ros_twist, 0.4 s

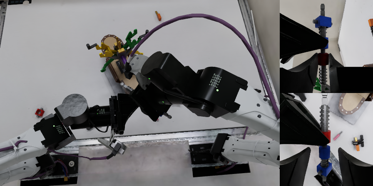R 145 -59 227, 29 51 -81, 78 -61 -11, 56. L 151 -35 223, 5 -99 -15, -1 15 -99, 21. Camera -30 -28 804, 33 -1 -94, -7 -100 -1

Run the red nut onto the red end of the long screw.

right_twist: {linear: {x: -0.002, y: -0.001, z: 0.002}, angular: {x: 0.00, y: 0.00, z: 0.01}}
right_gripper: {position: 0.055}
left_twist: {linear: {x: 0.000, y: 0.000, z: 0.000}, angular: {x: 0.00, y: 0.00, z: 0.00}}
left_gripper: {position: 0.000}
